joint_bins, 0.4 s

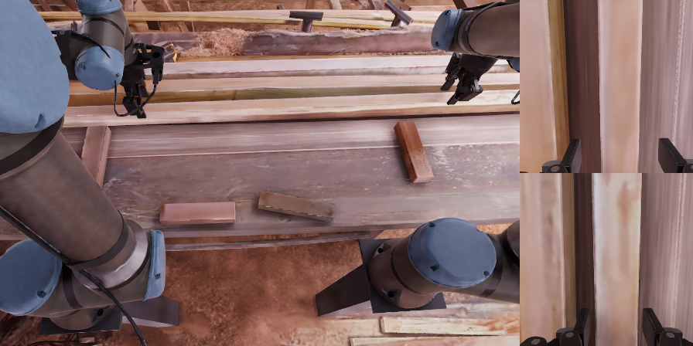R joints -103 -105 -115 -50 92 76, 468 -591 65, -1 0 -100, -100 -1 1, 48. L joints -85 -98 -124 -46 91 94, 464 262 62, 0 0 -100, -100 -1 0, 68. Camera -111 0 757, 45 -5 -89, -6 -100 3

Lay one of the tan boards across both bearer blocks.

128 125 126 133 128 128 141 128 124 126 133 128 128 199
